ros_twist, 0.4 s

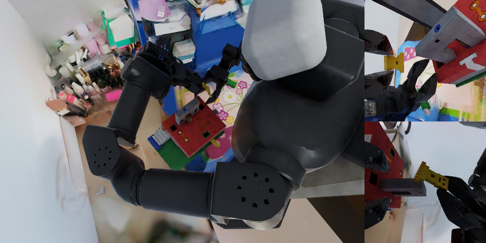R 255 -93 128, 7 100 1, 100 -7 -1, 47. L 260 -94 235, -63 -36 -69, 63 -75 -19, 27. Camera 111 304 1000, 17 -30 -94, -86 -51 0

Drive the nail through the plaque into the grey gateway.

right_twist: {linear: {x: 0.000, y: 0.000, z: 0.000}, angular: {x: 0.00, y: 0.00, z: 0.00}}
right_gripper: {position: 0.048}
left_twist: {linear: {x: -0.041, y: 0.036, z: 0.008}, angular: {x: -0.07, y: -0.73, z: -1.01}}
left_gripper: {position: 0.000}
